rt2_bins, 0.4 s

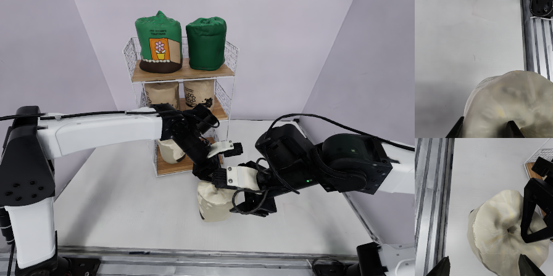R 132 -61 212, 15 62 -77, 98 1 20, 66. L 220 -32 168, -17 -60 -79, -98 -1 22, 38. Camera -87 6 590, 76 0 -66, 2 -100 2

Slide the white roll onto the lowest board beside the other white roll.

0 133 140 110 129 128 128 76 128 128 128 128 128 128 161
